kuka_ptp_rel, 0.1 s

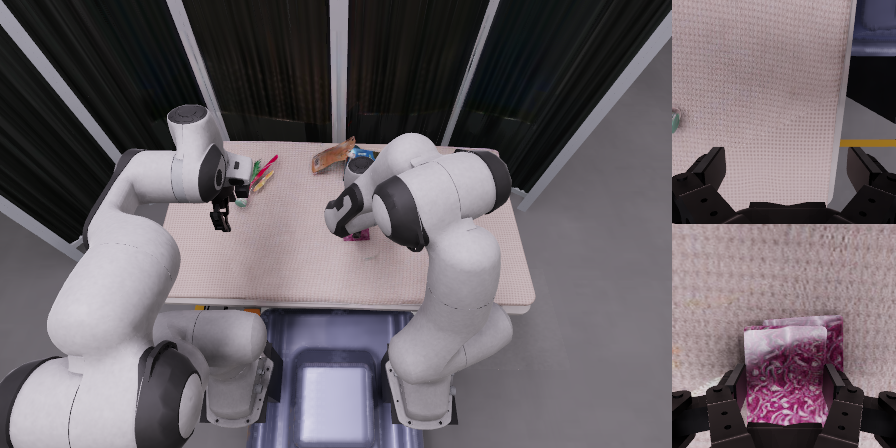R joints 22 18 -1 -144 0 161 69, 433 -81 20, 0 0 -100, -100 5 0, 52. L joints 1 -40 -1 -154 1 112 44, 319 256 288, -5 2 -100, -100 -3 5, 85. Camera -168 -29 1101, 49 1 -87, 1 -100 -1

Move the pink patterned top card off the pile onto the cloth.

R: PTP_REL {A1 0.84, A2 -0.43, A3 0.07, A4 0.49, A5 -0.07, A6 -0.99, A7 0.97}
R: GRIP(39.6)
